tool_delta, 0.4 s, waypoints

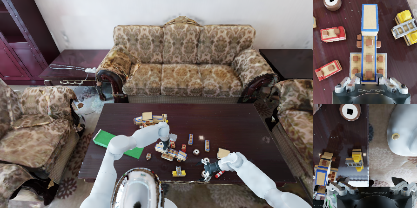R 243 1111 430, -71 71 3, -5 0 -100, 100. L 65 1194 635, 15 99 -5, -38 1 -93, 31. Camera 1262, -2 71 70, 100 3 0

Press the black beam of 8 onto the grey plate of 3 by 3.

R500500499500500500501 L500497498501499501469
